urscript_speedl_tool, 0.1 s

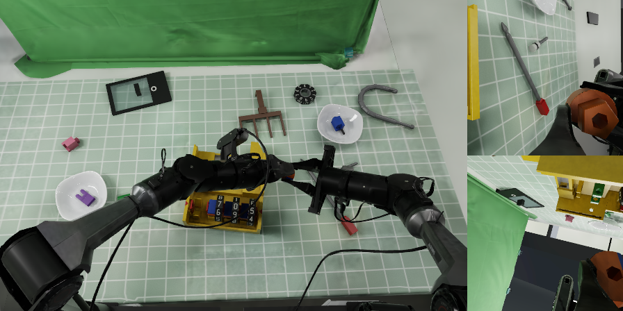R 126 684 289, -82 43 37, -28 27 -92, 29. L 98 668 287, 82 50 27, 54 -84 -8, 52. Camera 860, 0 90 44, 100 0 0

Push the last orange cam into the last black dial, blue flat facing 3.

speedl(in_tool([0.000, 0.000, 0.000, 0.00, 0.00, 0.00]), a=5) # right
rq_move(255) # right
speedl(in_tool([0.001, 0.002, -0.050, 0.00, 0.00, 0.00]), a=5) # left
rq_move(120) # left
